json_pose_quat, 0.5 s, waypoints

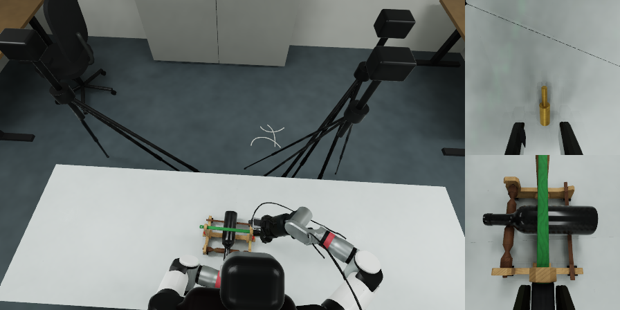R 352 -79 191, 2 69 -72, 100 -3 0, 23. L 101 -59 33, -7 16 -98, 92 39 0, 28. Camera 72 29 1395, 50 2 -87, 7 -100 1
{"right": {"position": [0.352, -0.079, 0.191], "rotation": [0.260, -0.666, -0.645, -0.269], "gripper": 0.023}, "left": {"position": [0.101, -0.059, 0.033], "rotation": [0.072, -0.550, -0.830, -0.048], "gripper": 0.028}}

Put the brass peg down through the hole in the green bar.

{"right": {"gripper": 0.000}, "left": {"position": [0.100, -0.056, 0.010], "rotation": [0.072, -0.550, -0.830, -0.049], "gripper": 0.027}}
